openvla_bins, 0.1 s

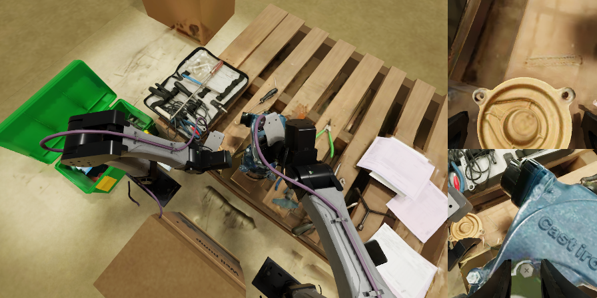R 122 -29 611, -30 -36 88, 90 -41 14, 22. L -42 9 786, 20 -23 95, 92 37 -11, 89. Camera 768, 0 -32 -95

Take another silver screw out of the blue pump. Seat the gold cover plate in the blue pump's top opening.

128 128 128 128 128 128 41 128 128 128 128 129 128 231
